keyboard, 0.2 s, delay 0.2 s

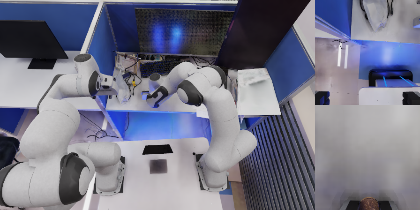R -23 1104 664, 0 100 0, 100 0 2, 19. L -312 787 497, 0 100 -5, 100 0 2, 78. Camera 1115, -1 87 49, 100 1 0

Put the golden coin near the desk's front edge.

R> r2 z17
